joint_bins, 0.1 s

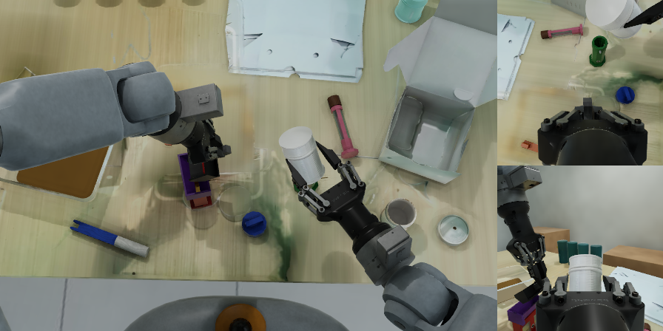R joints -49 19 -31 123 50 13 19, 458 -100 229, 81 57 -17, 58 -82 0, 57. L joints -58 -70 119 -98 -90 18 23, 483 42 166, 9 -33 -94, -99 -16 -4, 14. Camera 91 -19 1251, 32 1 -95, 3 -100 0

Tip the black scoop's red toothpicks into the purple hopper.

128 128 128 128 128 128 128 40 130 127 127 128 124 130 126 0
